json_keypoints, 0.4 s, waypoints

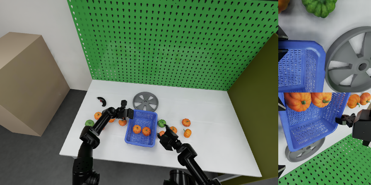R 461 -188 188, 77 55 -33, 60 -43 68, 89. L 597 89 104, 31 -41 -86, -7 -91 41, 16. Camera -78 -29 1280, 64 4 -76, 10 -99 3
{"right": {"points": [369.5, -253.8, 227.6, 428.5, -164.4, 150.7, 494.1, -210.8, 224.6]}, "left": {"points": [558.8, 138.1, 206.8, 595.3, 72.6, 111.4, 597.7, 105.1, 96.8]}}

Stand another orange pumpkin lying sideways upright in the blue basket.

{"right": {"points": [368.1, -279.8, 174.9, 413.9, -183.3, 97.3, 488.7, -259.2, 125.3]}, "left": {"points": [558.7, 137.9, 206.9, 595.8, 79.5, 108.3, 597.2, 97.7, 100.1]}}
